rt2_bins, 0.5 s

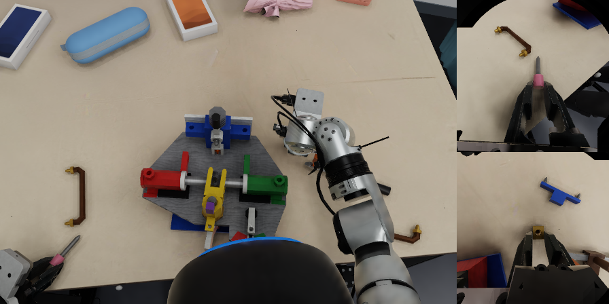R 392 -159 24, 39 -16 -91, -34 -94 2, 18. L 205 312 13, 64 -50 -58, -62 -78 0, 15. Camera 37 23 696, 46 -5 -89, -11 -99 0

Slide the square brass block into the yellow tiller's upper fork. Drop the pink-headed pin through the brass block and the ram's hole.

0 122 113 168 128 127 185 255 134 93 182 123 96 83 255
